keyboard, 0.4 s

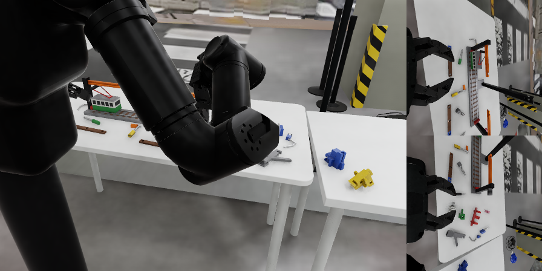R 45 413 816, 15 79 60, 96 3 -29, 50. L -434 404 957, 26 72 64, 92 1 -39, 51. Camera 559, 0 50 86, 100 -1 0

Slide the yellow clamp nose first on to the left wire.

R> d10 f12 s9 k8 j1 L> d5 f16 s9 k8 e1 j2 x1
